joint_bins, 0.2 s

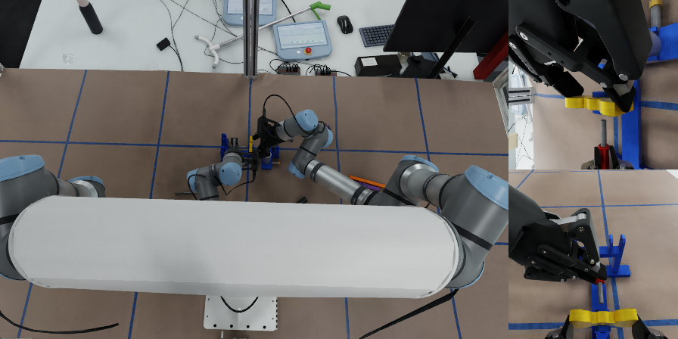R joints 41 -42 53 -17 129 -3, 567 -26 82, 2 65 -76, 100 -3 0, 72. L joints -23 -134 -80 -113 -62 19, 562 46 80, 70 0 -71, -71 2 -70, 14. Camera -153 -25 1505, 40 -1 -92, 2 -100 1

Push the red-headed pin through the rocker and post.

128 129 125 130 128 128 93 128 127 129 128 128 128 0
